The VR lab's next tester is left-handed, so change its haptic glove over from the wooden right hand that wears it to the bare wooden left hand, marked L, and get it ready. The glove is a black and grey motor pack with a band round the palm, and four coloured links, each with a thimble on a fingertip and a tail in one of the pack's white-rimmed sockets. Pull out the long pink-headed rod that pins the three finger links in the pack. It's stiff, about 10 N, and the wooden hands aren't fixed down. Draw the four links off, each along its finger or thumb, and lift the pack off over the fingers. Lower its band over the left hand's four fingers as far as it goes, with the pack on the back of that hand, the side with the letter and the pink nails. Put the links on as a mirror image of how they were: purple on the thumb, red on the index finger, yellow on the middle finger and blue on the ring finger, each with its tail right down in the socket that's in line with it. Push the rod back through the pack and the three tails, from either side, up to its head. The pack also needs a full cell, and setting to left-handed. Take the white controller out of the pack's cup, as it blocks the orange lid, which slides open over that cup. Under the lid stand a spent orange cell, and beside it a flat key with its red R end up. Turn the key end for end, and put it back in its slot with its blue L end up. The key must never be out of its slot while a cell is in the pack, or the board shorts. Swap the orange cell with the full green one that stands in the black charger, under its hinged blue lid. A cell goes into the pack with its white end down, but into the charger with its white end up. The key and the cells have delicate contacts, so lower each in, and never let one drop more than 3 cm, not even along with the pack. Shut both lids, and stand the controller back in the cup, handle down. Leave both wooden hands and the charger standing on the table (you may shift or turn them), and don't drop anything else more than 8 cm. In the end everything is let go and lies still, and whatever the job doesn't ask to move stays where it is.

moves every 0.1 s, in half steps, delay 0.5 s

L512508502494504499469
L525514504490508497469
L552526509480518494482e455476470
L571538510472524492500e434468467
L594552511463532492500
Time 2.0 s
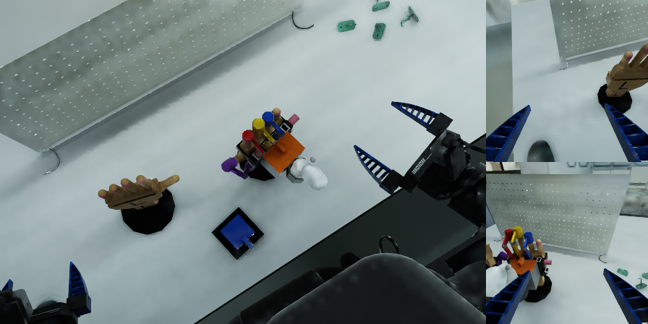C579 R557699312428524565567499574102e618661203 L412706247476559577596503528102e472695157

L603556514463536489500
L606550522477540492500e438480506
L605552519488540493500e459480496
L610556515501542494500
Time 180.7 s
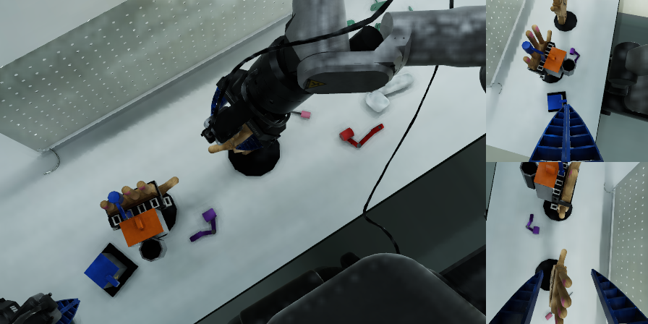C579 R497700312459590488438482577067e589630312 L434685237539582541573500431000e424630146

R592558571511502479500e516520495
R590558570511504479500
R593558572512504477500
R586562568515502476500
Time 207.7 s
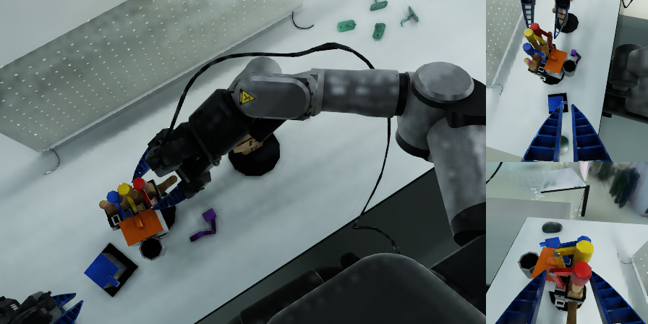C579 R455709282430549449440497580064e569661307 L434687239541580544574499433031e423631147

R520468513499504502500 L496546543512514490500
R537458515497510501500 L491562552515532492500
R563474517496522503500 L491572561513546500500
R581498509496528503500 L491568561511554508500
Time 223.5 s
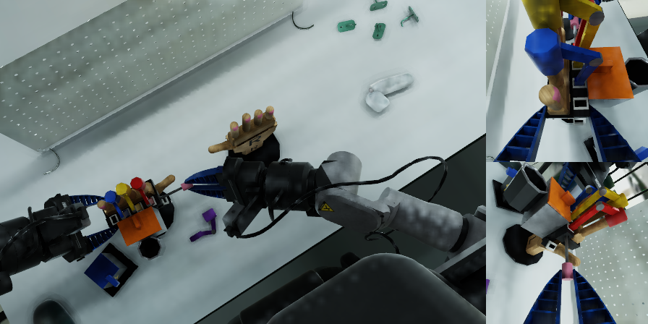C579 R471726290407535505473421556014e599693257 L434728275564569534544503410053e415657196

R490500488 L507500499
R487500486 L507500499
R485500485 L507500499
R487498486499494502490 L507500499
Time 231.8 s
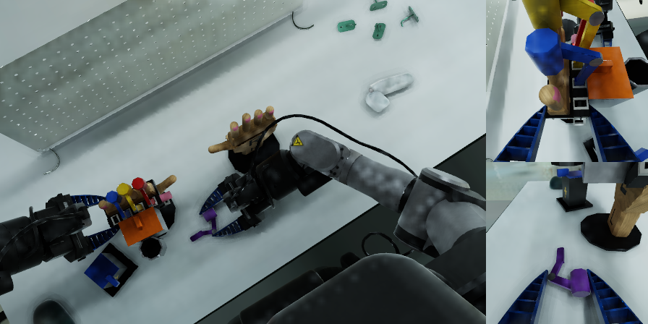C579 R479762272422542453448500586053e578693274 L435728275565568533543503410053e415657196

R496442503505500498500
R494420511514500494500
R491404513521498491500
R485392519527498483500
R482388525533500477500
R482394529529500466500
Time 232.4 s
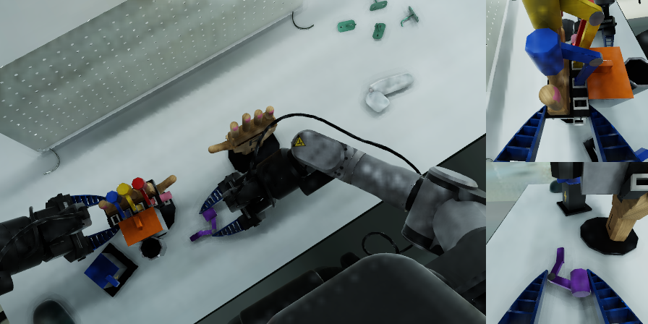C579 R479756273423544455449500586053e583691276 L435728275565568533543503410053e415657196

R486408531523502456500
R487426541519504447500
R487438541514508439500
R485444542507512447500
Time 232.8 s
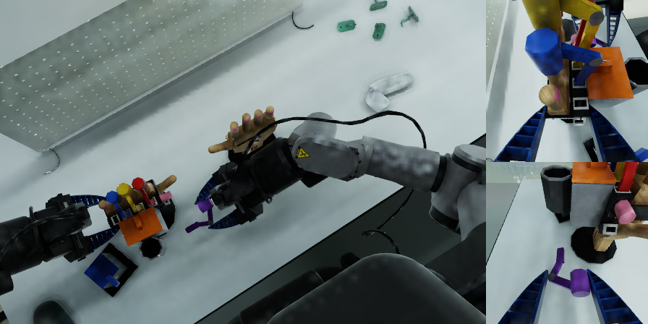C579 R478738277430562465451494587053e587683286 L435728275565568533543503410053e415657196

R483448541504512457500e392392542
R484466535498514478500e448414534
R482476543499516497500
R483498520494514508500
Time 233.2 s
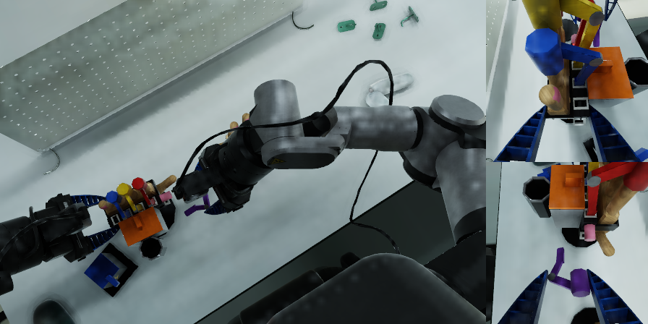C579 R479725285461589476456505590054e571670300 L435728275565568533543503410053e415657196

R475510505493508514500
R478524495495504509500e505488507
R480526492e489476508
R486518497
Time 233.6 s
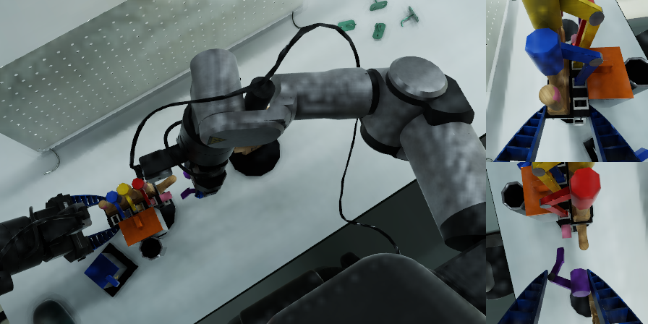C579 R476717292475594478467513593054e556656307 L435728275565568533543503410053e415657196

R487510495
R491504495
R495500497e496488503
R496498498e498488504
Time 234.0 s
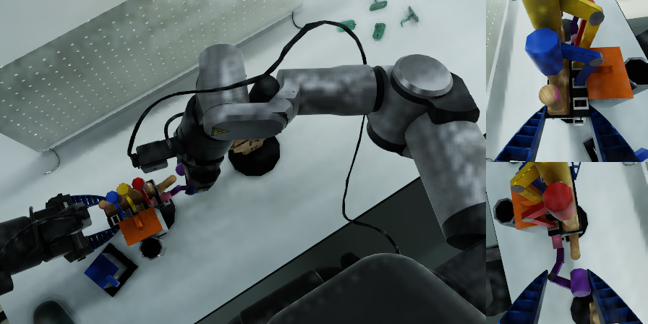C579 R471721291468592476470514594054e557656307 L435728275565568533543503410053e415657196

hold
hold
hold
R500500500
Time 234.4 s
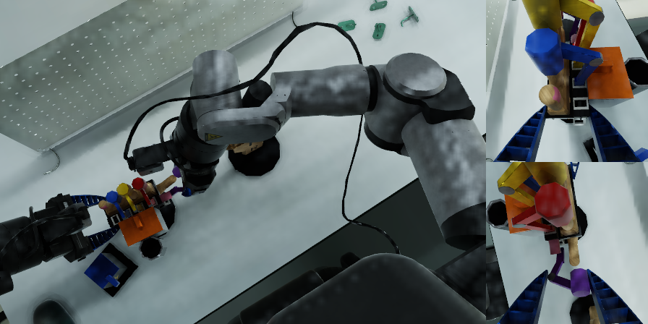C579 R469723290468592476469514594054e555654307 L435728275565568533543503410053e415657196

R499504497
R499506497501500503500
R500506496
R500506496e503486506
R499506497499498502500e503484506
R500506500
R501508498501500503500
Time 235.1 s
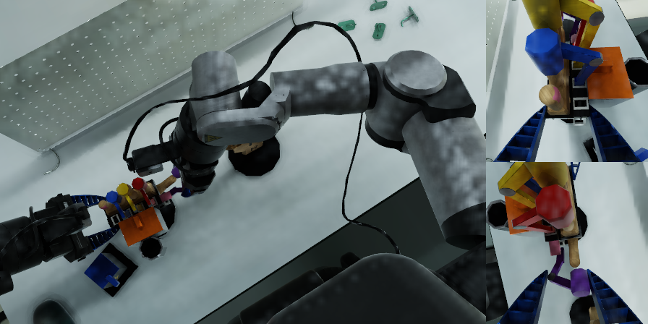C579 R469723291467592477469513594054e555653308 L435728275565568533543503410053e415657196

R497506496
R499506497
R496506495
R494506495
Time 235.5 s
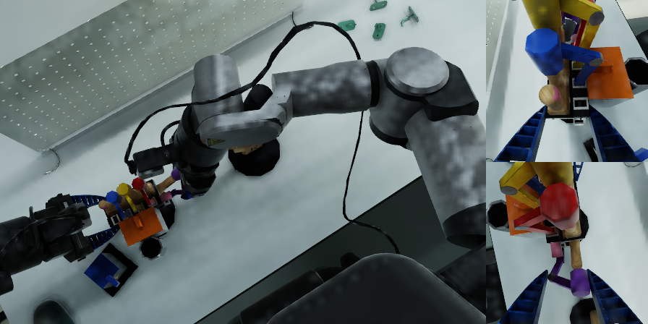C579 R469724290467591476469513594054e556652308 L435728275565568533543503410053e415657196

R497506494
R496506495
R496506495
R494506495
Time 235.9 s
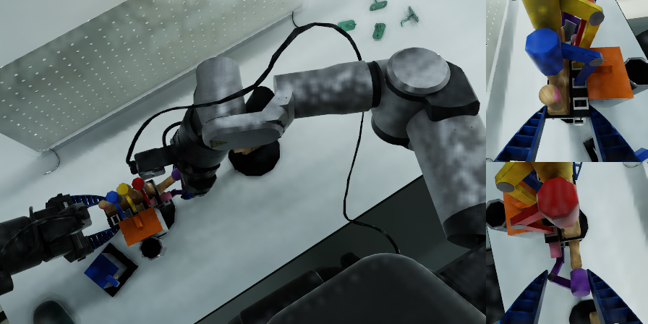C579 R468725290465591477469512594054e556653308 L435728275565568533543503410053e415657196

R496506495
R496506495
R495508497
R495508497
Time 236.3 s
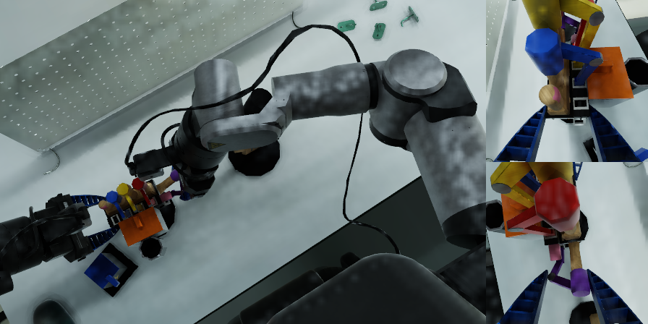C579 R468726289466591477469512594054e556653308 L435728275565568533543503410053e415657196

R496508498
R496508498
R496508498
R496508498
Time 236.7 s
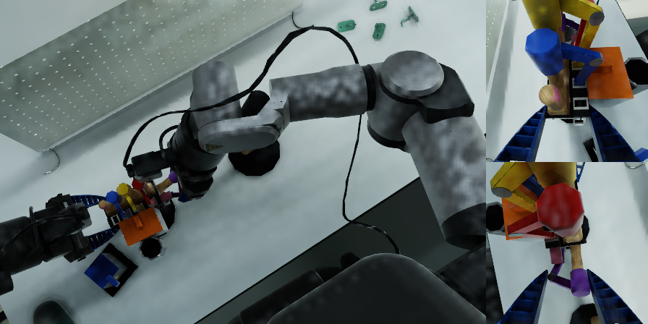C579 R467726289465591476469512594054e555654308 L435728275565568533543503410053e415657196

R495510497
R495510497
R498506499
R498506499
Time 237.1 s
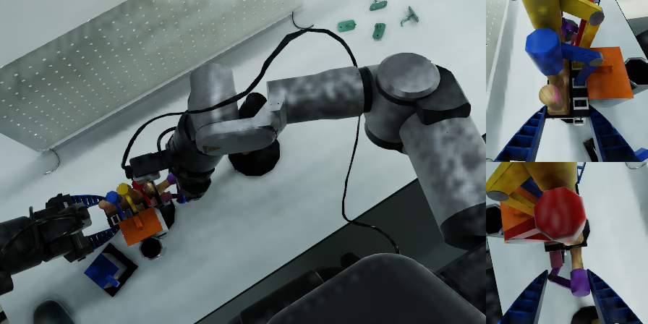C579 R466727288465591476469513594054e554654307 L435728275565568533543503410053e415657196

R496508498
R496510498
R498508499
R498506499
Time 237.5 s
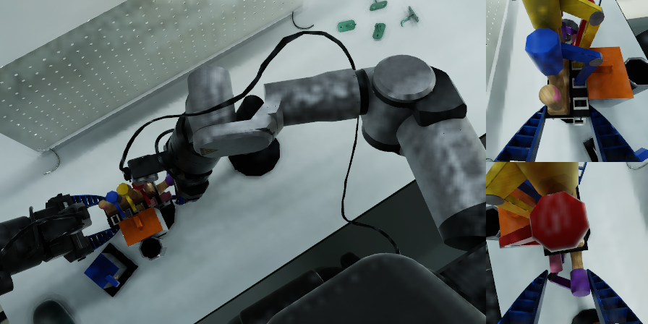C579 R465728288465591476469513594054e553655307 L435728275565568533543503410053e415657196

R500500500
hold
hold
hold
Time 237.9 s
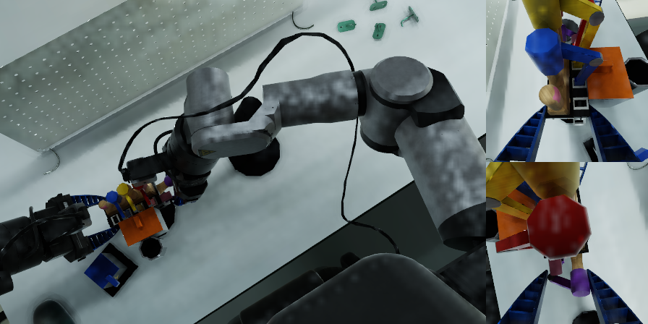C579 R464729287465591476469512594054e552655306 L435728275565568533543503410053e415657196

R500500500500500500514
R500500500500500500512
R500500500500500500507
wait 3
R502496501
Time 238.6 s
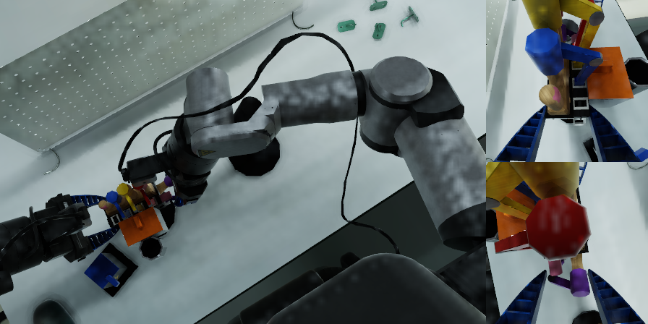C579 R464729287465591476469512594064e552655306 L435728275565568533543503410053e415657196

R504492502
R508472506
R513456509
R527442514
R540438514503500499500
R562460508510498494500
R578484498514496491500
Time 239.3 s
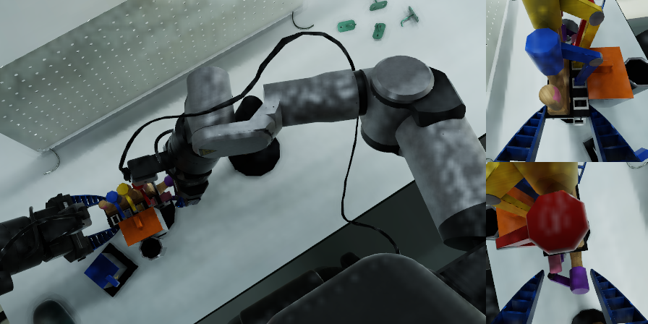C579 R466727288466591476469513594065e554653307 L435728275565568533543503410053e415657196

R602516486516496486500e555468515
R617538480518496482500e554470513
R620542486520494483500
R614538499517494484500
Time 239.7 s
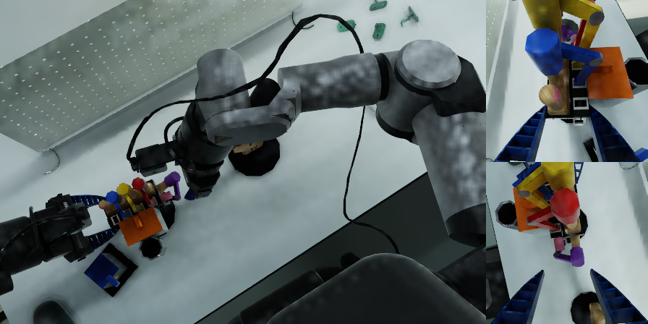C579 R474717291467592479470511595065e561648311 L435728275565568533543503410053e415657196

R609536526511496488500
R603532550509498491500
R600526573507500495500
R596524580505500496500
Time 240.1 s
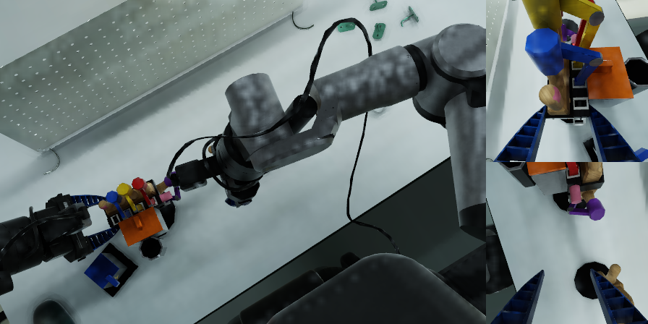C579 R495722289477597492468501595065e572643313 L435728275565568533543503410053e415657196

R596524589505502496500
R596524589505502496500
R598524588506502497500
R597524587506502497500
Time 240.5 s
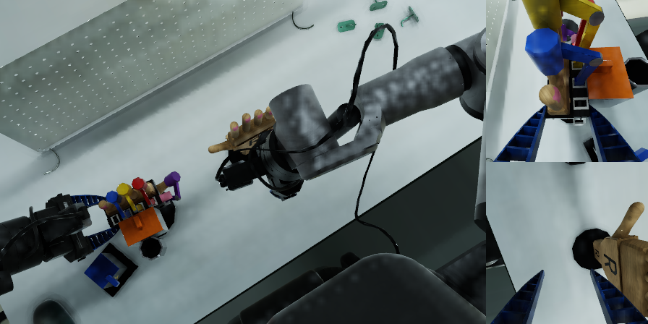C579 R516728298484599499465495593065e587639312 L435728275565568533543503410053e415657196

R598528584505504491500
R601530583502506488500
R603532575500508487500e520514488
R606534574500510482500e514522491
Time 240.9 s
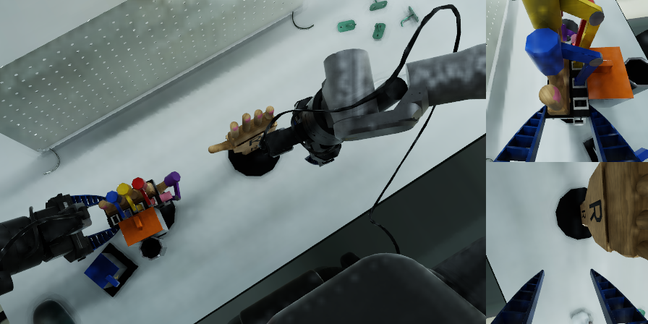C579 R535733316485599503463492593065e601634308 L435728275565568533543503410053e415657196

R607536568499510481500
R601536567499508481500
R596534562499508481500
R587532555498508483500
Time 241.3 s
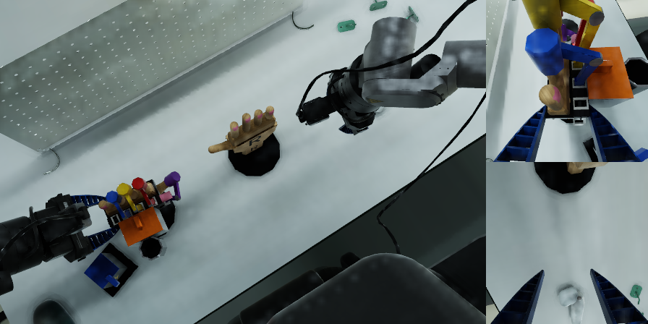C579 R555738333493600506464492593065e607633305 L435728275565568533543503410053e415657196

R561524539499506488500
R539518525499506493500
R516510508
R504504500
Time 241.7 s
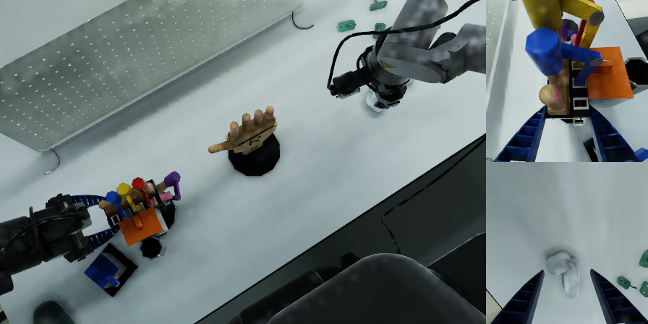C579 R576745347507600505468497595065e607637305 L435728275565568533543503410053e415657196

R499502497
R499502497
R499502497
R497502496
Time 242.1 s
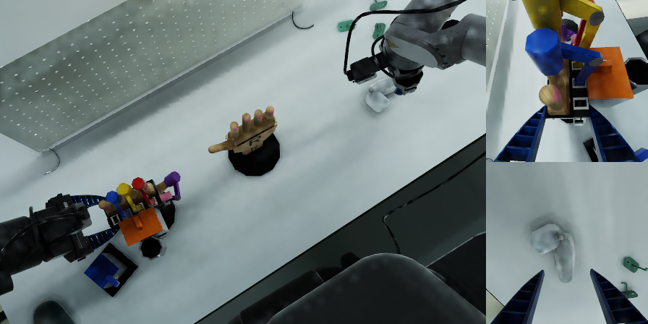C579 R585748354513599505472499596065e605640306 L435728275565568533543503410053e415657196

R497502496
R499502497
hold
R499502497
R499502497
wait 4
R498508499499498502495
R498514499498498504495
R499524497497496505493
R500532500498496508495
R501538498499498506500
R503542499499498506500
R499536497
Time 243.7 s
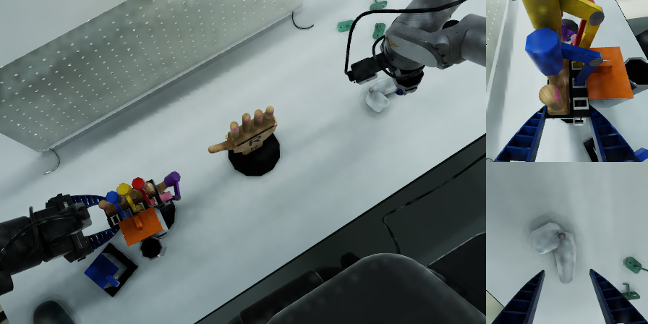C579 R585750353512599504471500596061e604642306 L435728275565568533543503410053e415657196

R503528499
R499518502
R500514500
R500506500
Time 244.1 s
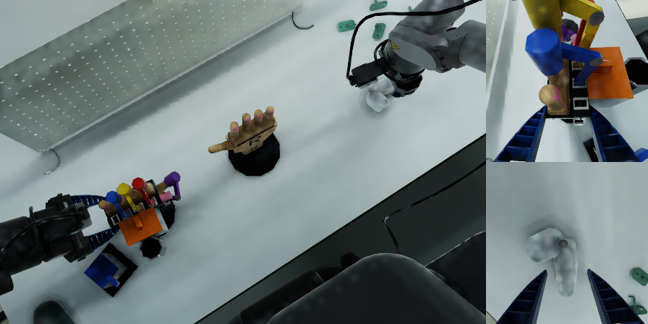C579 R585757353507600503467500594056e604645305 L435728275565568533543503410053e415657196

hold
hold
hold
R502500501500500500493
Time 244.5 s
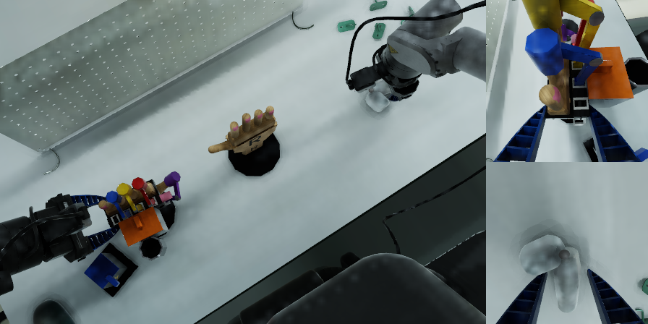C579 R585761353506600503468499595056e602649305 L435728275565568533543503410053e415657196

R502500501500500500493
R500500500500500500486
R498500499500500500486
R498500499500500500486
R500500500500500500486
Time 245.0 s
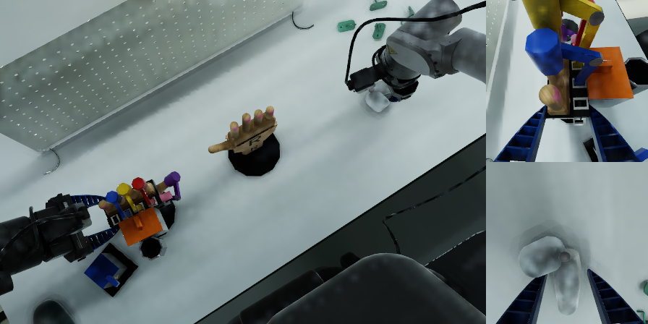C579 R585762353506600503468500595054e602649305 L435728275565568533543503410053e415657196

R500500500500500500486
R500500500500500500493
R500500500500500500493
R500500500500500500493
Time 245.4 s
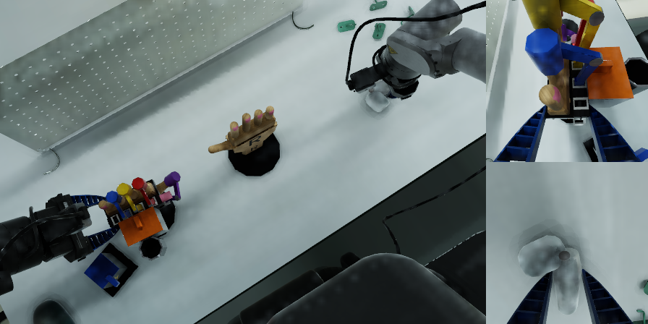C579 R585762353506600503468500595036e602649305 L435728275565568533543503410053e415657196

hold
hold
hold
R500490500
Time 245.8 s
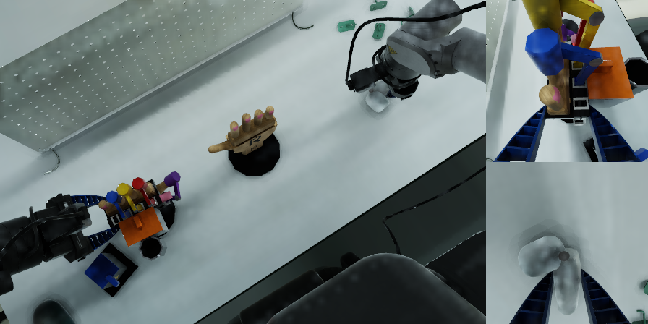C579 R585762353506600503468500595036e602649305 L435728275565568533543503410053e415657196

R500480500
R492462494501500503490
R480448487503498508490
R457446466503494520490
R441448444503494529490
R428456422502494535490
R421460413503492538490
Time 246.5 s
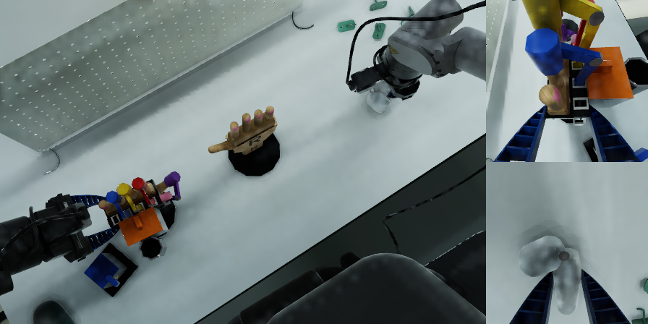C579 R585758351506600502468500595036e605646304 L435728275565568533543503410053e415657196

R420462408503492538490
R421462406503492538490
R418462407502492539490
R420462408502492539490e526482473
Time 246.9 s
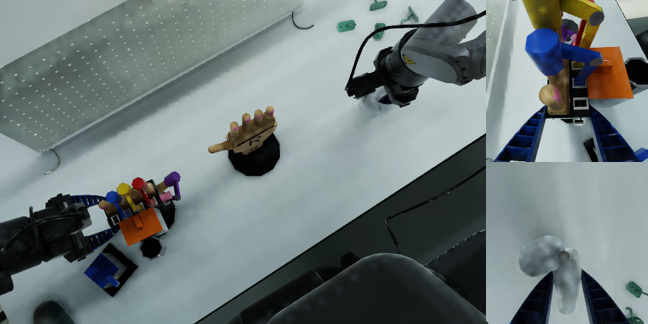C579 R572748342486599505465491593035e614636300 L435728275565568533543503410053e415657196

R420464408501492537490e521494477
R418464407499494536490
R414462410497494537490
R412460410497492537490
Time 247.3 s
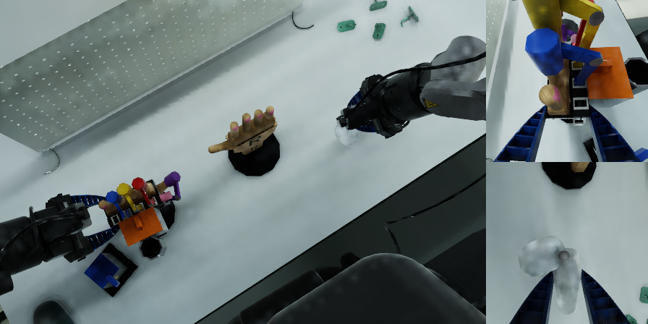C579 R554740324458591506465478591035e622628294 L435728275565568533543503410053e415657196

R408460413497494537490
R408460413495496536490e530590448
R411460415495496536490
R409458416495496536490
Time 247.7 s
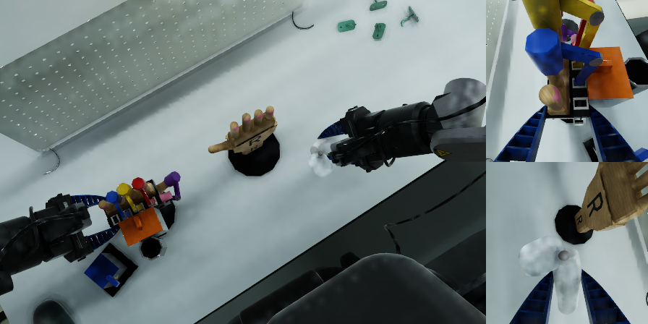C579 R537733306435576504467468589035e626629289 L435728275565568533543503410053e415657196

R402456424489496533490
R399454431487496529490
R392450443482494525490
R387448449475494521490
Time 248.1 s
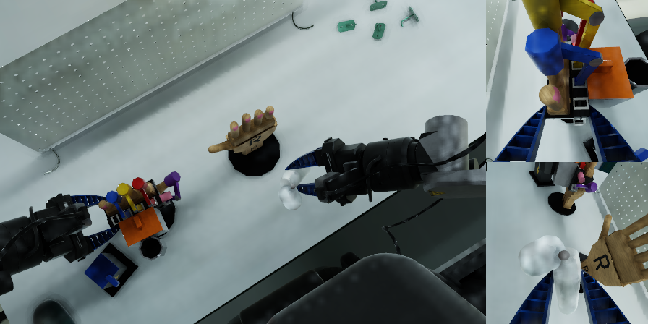C579 R518725289418557499471461588035e629643282 L435728275565568533543503410053e415657196

R385446457475494518490
R385446457473494517490
R384446459472494519490
R384448459473494517490e401576491
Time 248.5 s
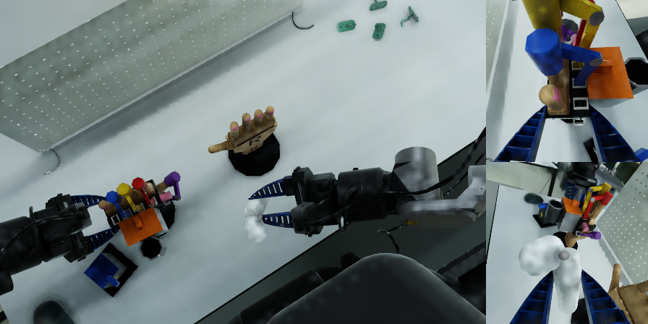C579 R499717274409540491477465591035e625662277 L435728275565568533543503410053e415657196

R393456459475494516490e404566485
R401460466477496517490
R429484476484496509490
R450500483490498506490
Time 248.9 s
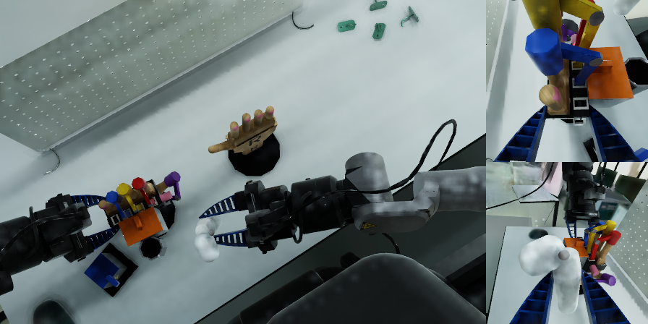C579 R476707265405525481476481595035e610678277 L435728275565568533543503410053e415657196

R476510494495500504490
R491512495
R499510502
hold
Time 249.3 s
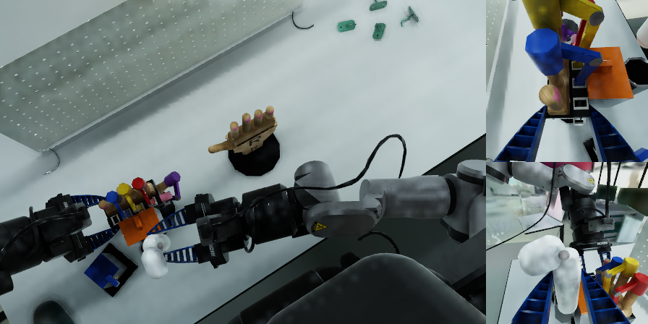C579 R457701258404513475474495596035e594688276 L435728275565568533543503410053e415657196

hold
hold
hold
hold
